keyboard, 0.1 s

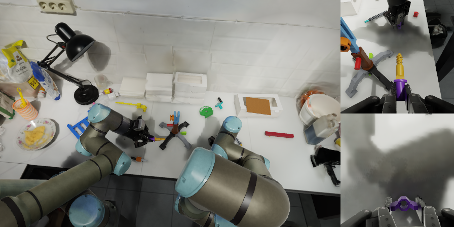R 268 1022 431, -1 100 1, 65 1 -76, 42. L -81 867 435, 58 81 7, -4 11 -99, 15. Camera 1053, 1 83 56, 100 -2 0

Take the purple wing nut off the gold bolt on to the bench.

R> f1 x40 L> x15
